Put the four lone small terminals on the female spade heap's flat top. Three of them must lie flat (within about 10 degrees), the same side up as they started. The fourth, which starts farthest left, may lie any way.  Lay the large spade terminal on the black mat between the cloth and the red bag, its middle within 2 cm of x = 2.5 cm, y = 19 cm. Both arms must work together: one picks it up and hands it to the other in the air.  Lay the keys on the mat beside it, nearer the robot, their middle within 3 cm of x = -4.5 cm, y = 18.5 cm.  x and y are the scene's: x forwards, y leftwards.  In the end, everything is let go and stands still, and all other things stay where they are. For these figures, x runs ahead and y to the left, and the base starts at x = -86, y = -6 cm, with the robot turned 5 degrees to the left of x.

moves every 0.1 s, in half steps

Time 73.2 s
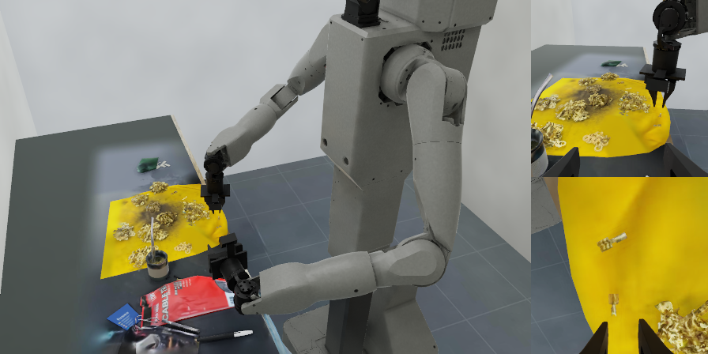C534 R458776600499600500400499492019e520711688 L468736516458500591591499542053e596713476 E500536

R509504500e519512493
R504500500e516510494
R510500498
R513502500
R510500502
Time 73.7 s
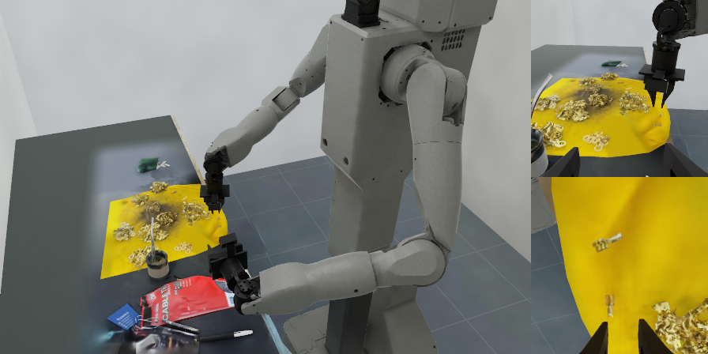C534 R457776600498600500400498492019e522712687 L468736516458500591591499542053e596713476 E500536

R508498502
R505498503
hold
hold
hold
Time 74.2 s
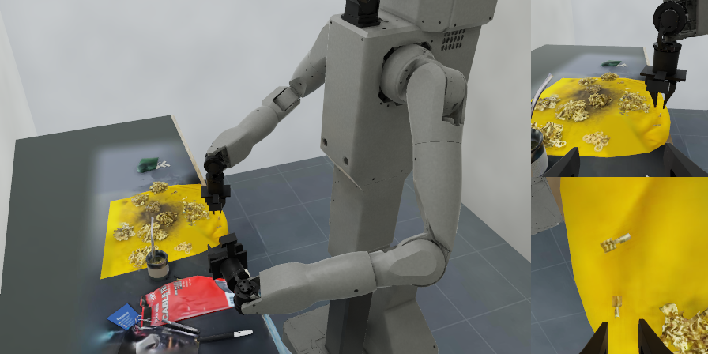C534 R458777601500600500400500492019e522712687 L468736516458500591591499542053e596713476 E500536

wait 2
R501508498
R502516496
R502520496
R502518496498500504500e534524480
R499510497e534524479
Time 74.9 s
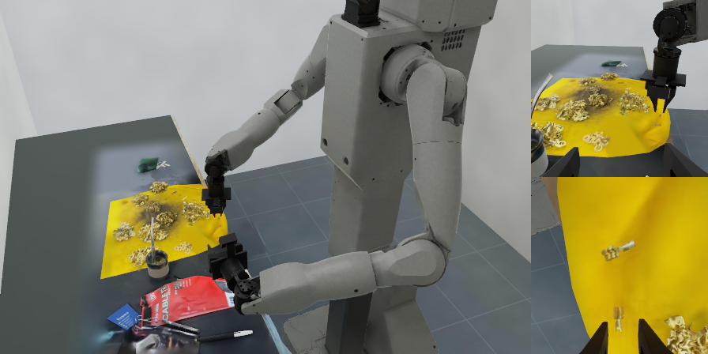C534 R458780600499600500400499492019e525715685 L468736516458500591591499542053e596713476 E500536

R509514495
R511516494
R500510500
R493506501e520514481
R494504499e524518476
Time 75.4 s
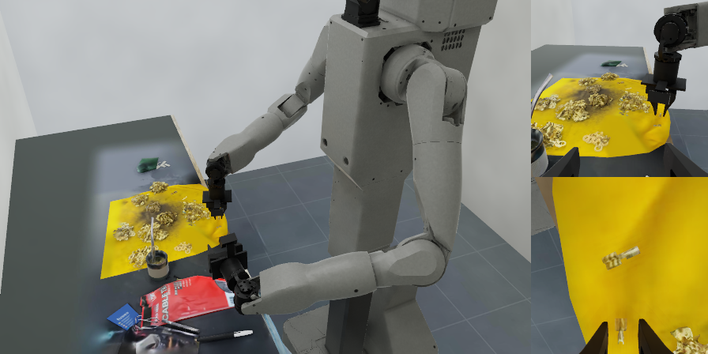C534 R459782600499600500400499491019e529718682 L468736516458500591591499542053e596713476 E500536

R504508495
R510506494
R503502499
hold
hold
R500500500500500500491
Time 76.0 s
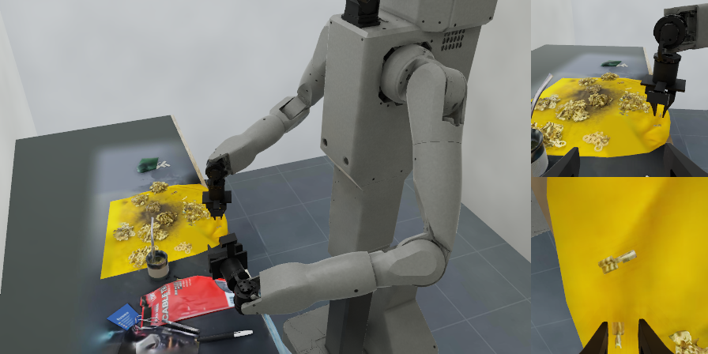C534 R459783600499600499400499492017e531719680 L468736516458500591591499542053e596713476 E500536

R500500500500500500491
R497498501500500500495
R496498500
R496498500
R496500500
R497500501501500503490
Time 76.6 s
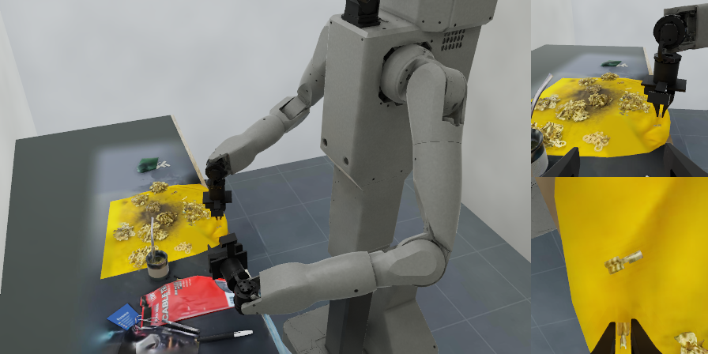C534 R459783600501600499400501492008e531719680 L468736516458500591591499542053e596713476 E500536

R497500501501500503490
R496498500501500503495
R494498499501500503495
R496500500501500503495
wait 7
R497500501
hold
R496500500
R496500500
R496500500
hold
R486472511
R474444519501502503495
R449428538
R424424553499506502495
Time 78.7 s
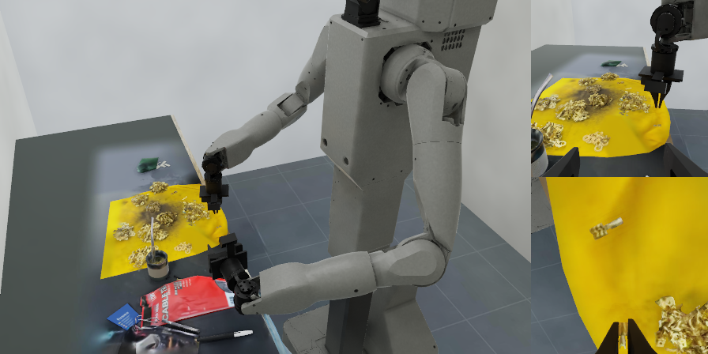C534 R454776604500600500400500493006e528717683 L468736516458500591591499542053e596713476 E500536

R422440554e464474516
R439458546501504498495
R452472541
R456480537500502496495
R447484542499504497495
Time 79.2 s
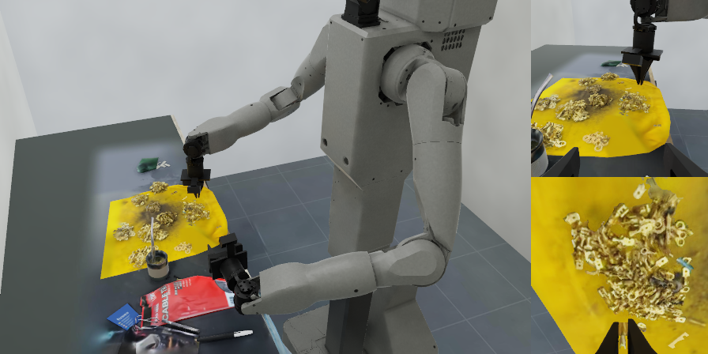C534 R439769614499600500400499496006e521713685 L468736516458500591591499542053e596713476 E500536

R443486546
R437484545500504500495e462472511
R438488542500504500495e460470510
R434486546500504500495
R437488545500504500495
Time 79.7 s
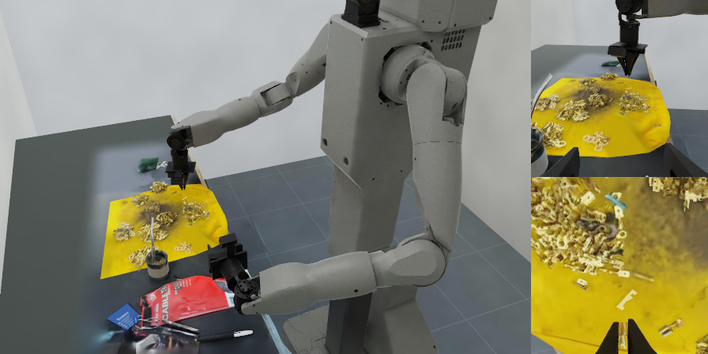C534 R423769627500600500400500499006e513708686 L468736516458500591591499542053e596713476 E500536

R438488542500504500495
R439488540500506500495
R437486541e460470501
R437486541497504501495e457466502
R433482548
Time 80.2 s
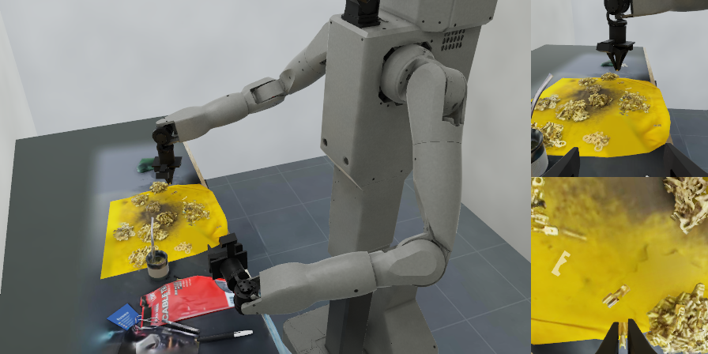C534 R409769638501600500400501502006e505704684 L468736516458500591591499542053e596713476 E500536

R437488545500506500495
R446490534
R455492525
R466494515497502501495
R477494507
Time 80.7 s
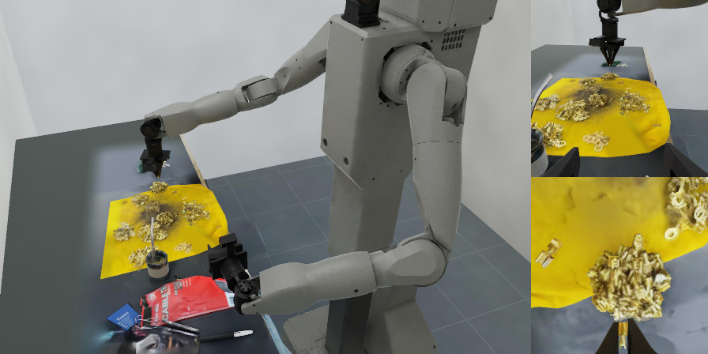C534 R397769647500600500400500506006e499701681 L468736516458500591591499542053e596713476 E500536

R488502501e487488499
R492508498e490490498
R495506502
R495506502
R494502499
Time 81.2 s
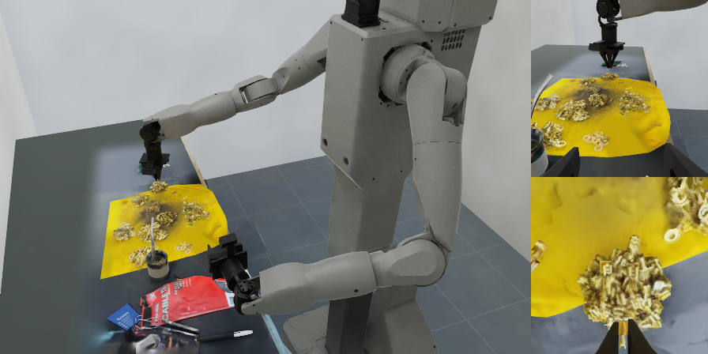C534 R396773648500600500400500506006e498700680 L468736516458500591591499542053e596713476 E500536

R495502496
R495506496
R496502498
R497496496
R498490495
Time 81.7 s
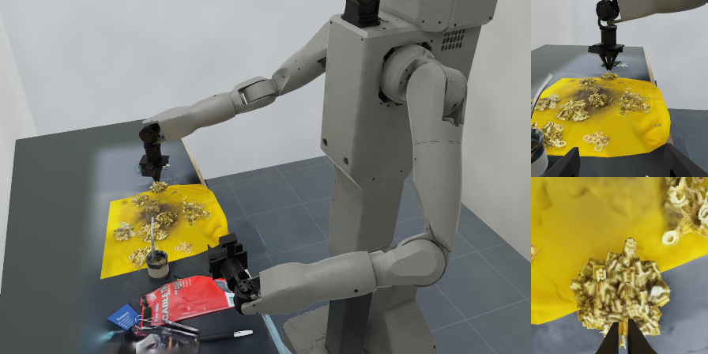C534 R395775648500600500400500506006e497701678 L468736516458500591591499542053e596713476 E500536

R497490496
R497490496
R498490495
R499492497
R501494498
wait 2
R500512500
R500526500501502498495
R499520497
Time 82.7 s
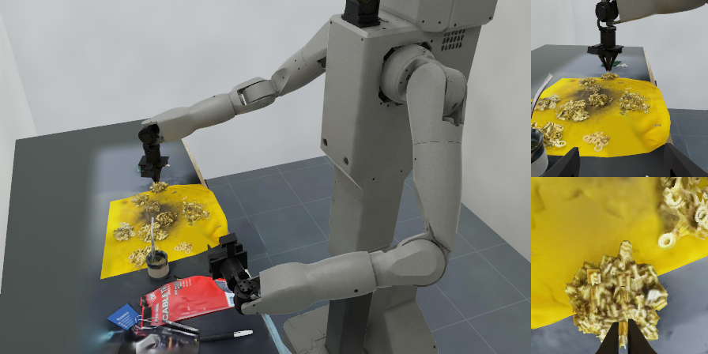C534 R395777648501600500400501507006e497701677 L468736516458500591591499542053e596713476 E500536

R500510496
R499502497501498503514
R496498498501498503505
hold
hold
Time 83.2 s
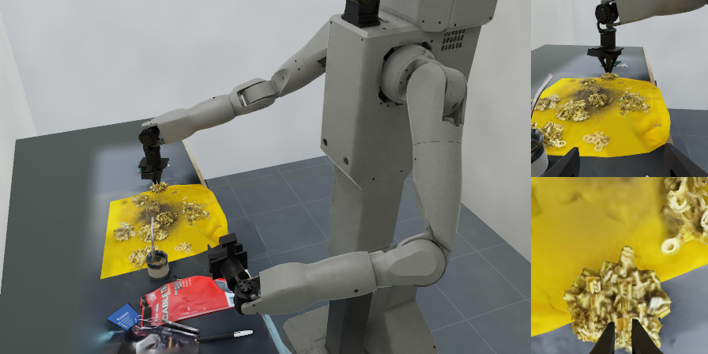C534 R395778648501600500400501507011e497701676 L468736516458500591591499542053e596713476 E500536

hold
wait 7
R504480497
R508460493500496500500
R523462480500480500500
R537478478501466498500
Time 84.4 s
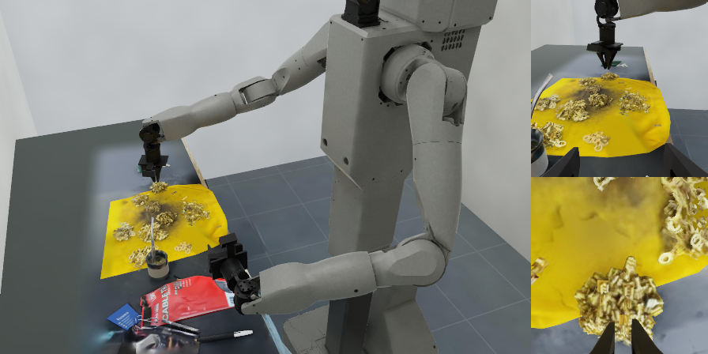C534 R396772644498600499400498497010e498701679 L468736516458500591591499542053e596713476 E500536

R548490474502462496500
R554496470503462495500
R553494467502460496500
R548490468501460498500
R546490473501462498500
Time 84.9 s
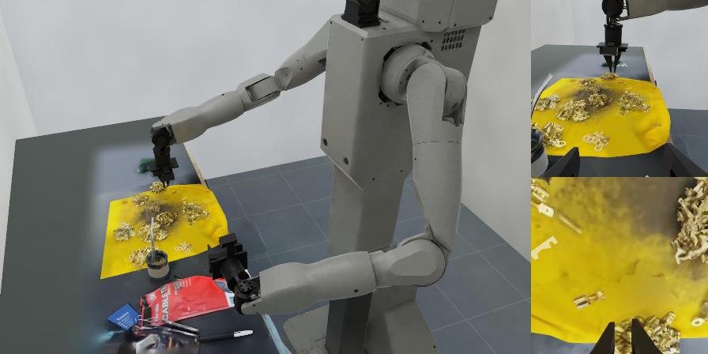C534 R407771634499600499408498462010e502700686 L468736516458500591591499542053e596713476 E500536

R545492475502462496500
R549494472502462496500e503482526
R549496470503462499500e503482526
R545492470501462498504
R539492468500460500500
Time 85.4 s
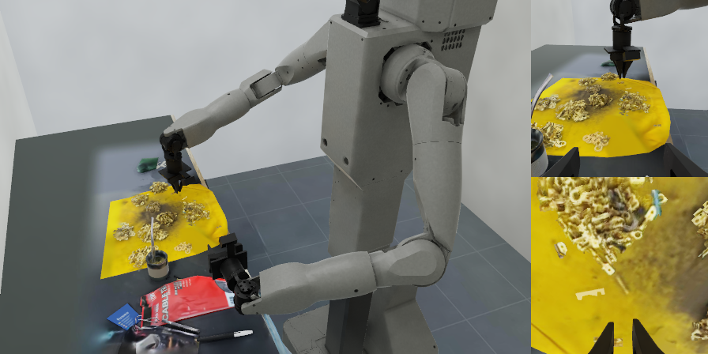C534 R420771625501600500427501432012e503698690 L468736516458500591591499542053e596713476 E500536

R538492467500460500500
R538492467499462502500
R542496467500462500500
R544496468500462500500
R542496467500462500500
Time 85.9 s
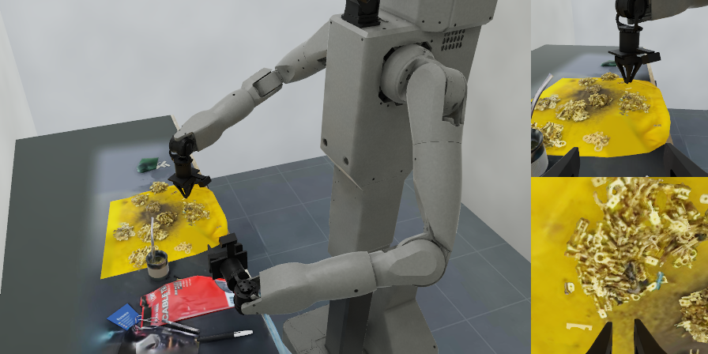C534 R429771617501600500452500412013e504697692 L468736516458500591591499542053e596713476 E500536

R540496466500462500500
R541496464502460501500
R539494463500460500500
R538490461497462501505
R535490463499462502505
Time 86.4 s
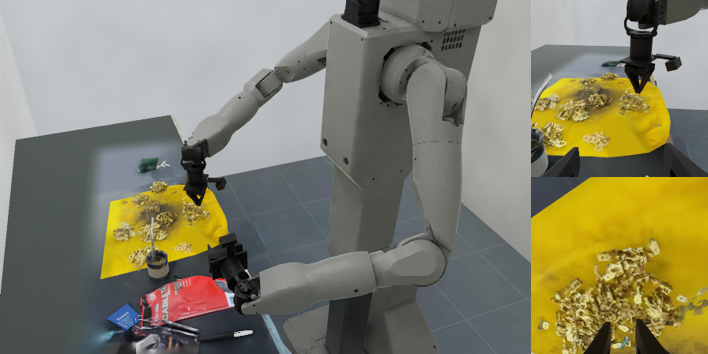C534 R441772607501600500490501401016e504697692 L468736516458500591591499542053e596713476 E500536

R537490464499462502500
R538490462500462500500
R540492461500462500500
R538492461499462502500
R538492456497460501500e481486493
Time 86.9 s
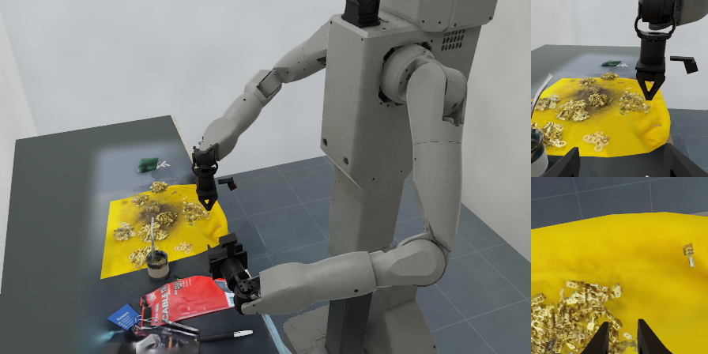C534 R452772598501600501525501403018e504697691 L468736516458500591591499542053e596713476 E500536

R539494459498462499500e475482493
R513488477499478502500
R501488485500478504500
R508494484501472503500
R511496485500480500500e472472498
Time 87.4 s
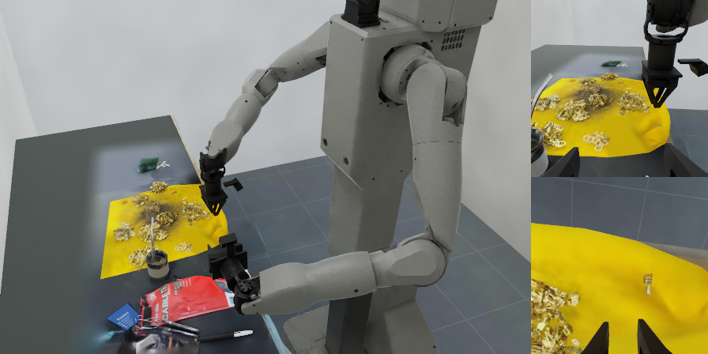C534 R457772593500600501547501412018e500696689 L468736516458500591591499542053e596713476 E500536

R510508489498492499500e470470499
R494504493
R479498501
R489504499
R499512497e479478497
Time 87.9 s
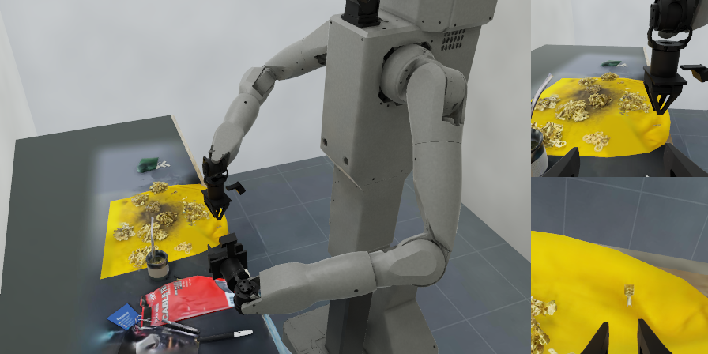C534 R460775590500600500551500414018e497693688 L468736516458500591591499542053e596713476 E500536

R503514499e475474497
R493504497
R481494498
R484494501
R495498502e489486499
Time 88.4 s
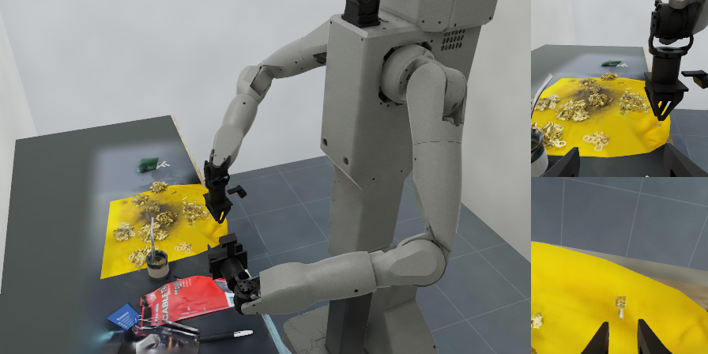C534 R461778589501600500552499414018e494691687 L468736516458500591591499542053e596713476 E500536

Re491486500
R492492503
R490490502
R495494502
hold
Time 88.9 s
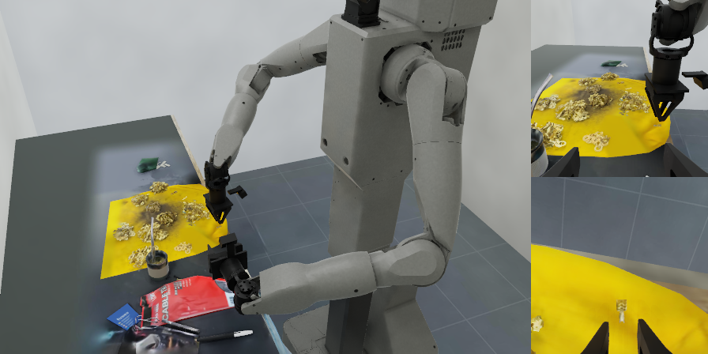C534 R461778589500600500552500414018e493690687 L468736516458500591591499542053e596713476 E500536

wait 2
R499506502
R502514501
R504518500
R504516500e489488495
R508518497e485484495
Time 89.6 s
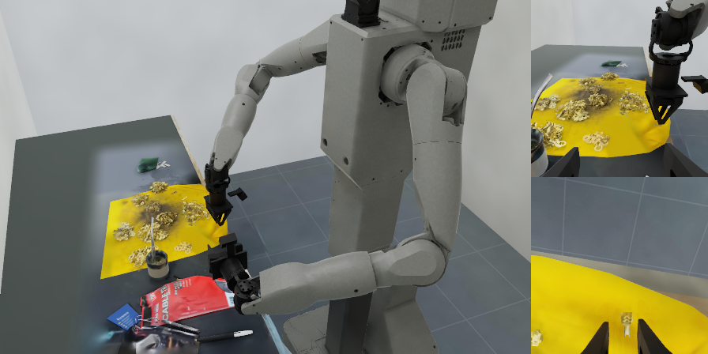C534 R462782591501600501551500414018e493690687 L468736516458500591591499542053e596713476 E500536

R499512497
R487500494
R495504497
R503506495
R503504495e489488495
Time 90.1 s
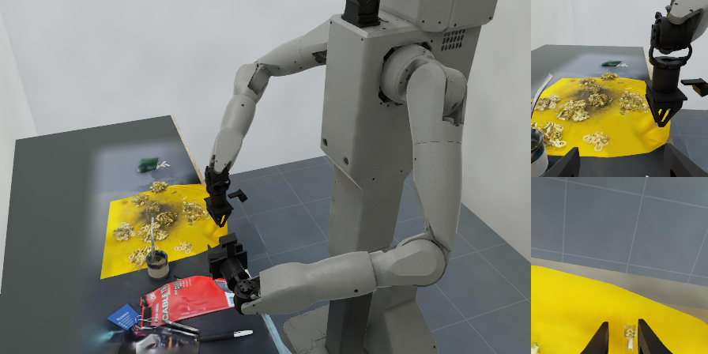C534 R461783591501600501551501414018e491689687 L468736516458500591591499542053e596713476 E500536

R501502494e487488494
R497500492
hold
hold
R503502499500500500491
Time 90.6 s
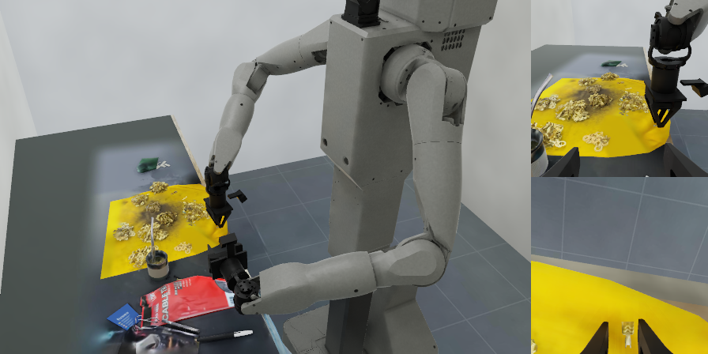C534 R460783590500600501551500414016e490687686 L468736516458500591591499542053e596713476 E500536

R501500498500500500491
hold
R504498497
hold
hold
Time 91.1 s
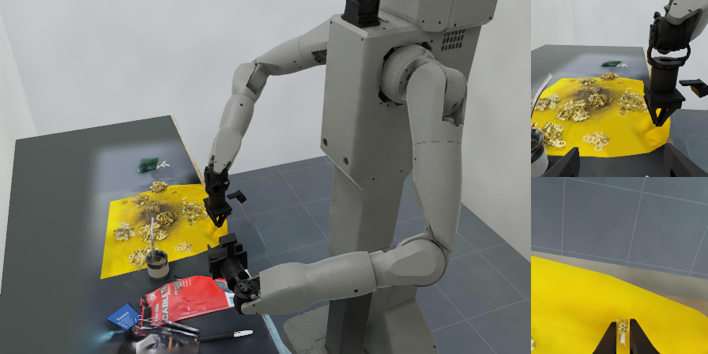C534 R460783590500600500551500414008e490688686 L468736516458500591591499542053e596713476 E500536

R502498501500500500492
R502498501500500500492
R502498501500500500495
R501498503500500500495
R499498502500500500495
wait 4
R495474506500506500495
R488450512500512500495
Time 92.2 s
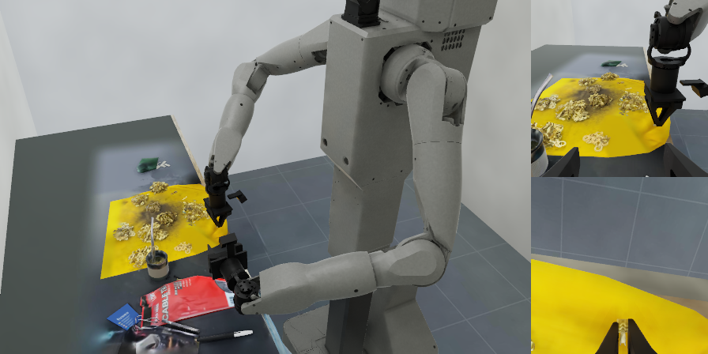C534 R461782590501600500549499413006e490687687 L468736516458500591591499542053e596713476 E500536

R470446526502526501495
R451454539503536504495
R446458543503538504495
R451462548504538502495
R451466548504540502495
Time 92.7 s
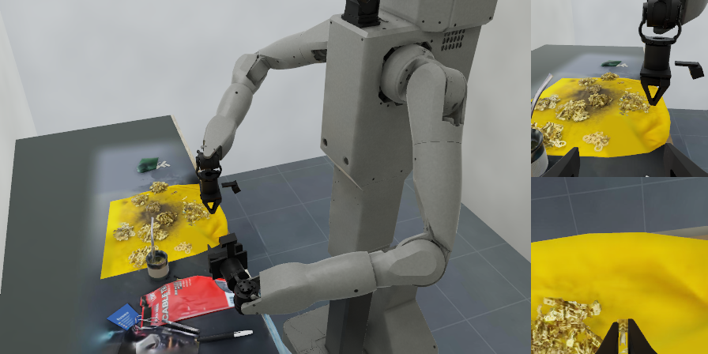C534 R453773597501600499520498402006e490682693 L468736516458500591591499542053e596713476 E500536

R452470546504540502495
R452476546504538500495
R453480549504538500495
R456484548503540499495
R458488547503540499495
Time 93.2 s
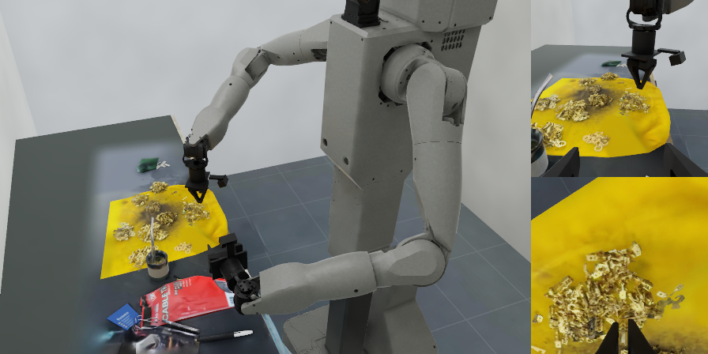C534 R441768606500600498485498401006e491678697 L468736516458500591591499542053e596713476 E500536

R459494549504540500495
R460496548504538500495
R460496548504538497495
R458494547504540497495
R458494547503540499495
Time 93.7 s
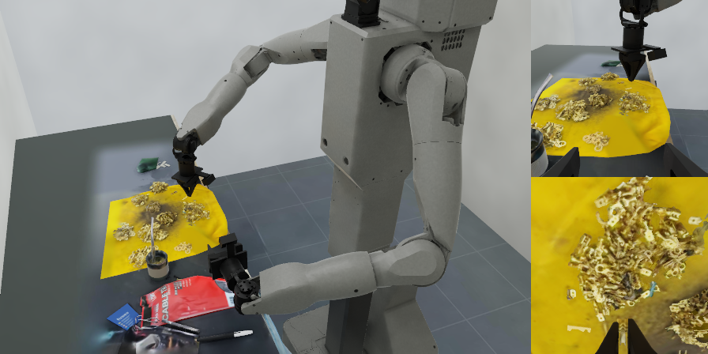C534 R431767616499600499452498413006e492677699 L468736516458500591591499542053e596713476 E500536

R461496546503540499495
R463498547504540497495
R461496546502540496495
R462494544501538498495
R463496542501538498495
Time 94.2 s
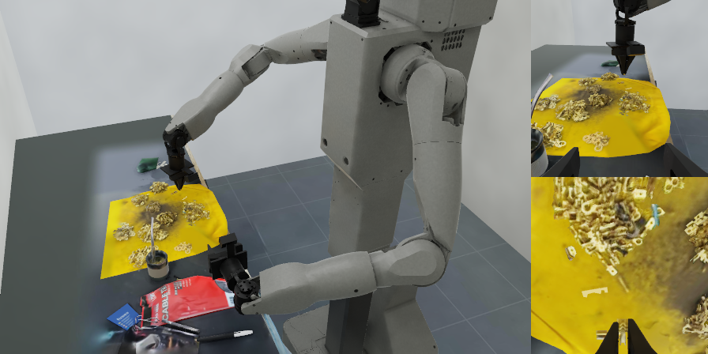C534 R420767625499600499424499435006e492677699 L468736516458500591591499542053e596713476 E500536

R463496542502540496495
R461496541502540496495
R460496539501538498495
R464496534499538497495
R465498532499538497495
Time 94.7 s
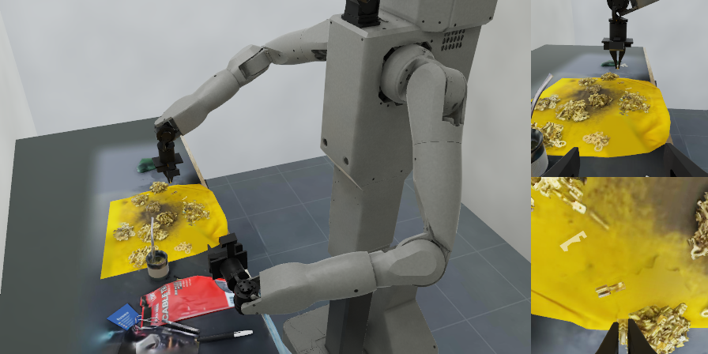C534 R410767637499600501406499465006e491677698 L468736516458500591591499542053e596713476 E500536

R464498534499540497495
R463498531499540497495
R464496530498538499495
R480496515498522499495
R481498511498522499495
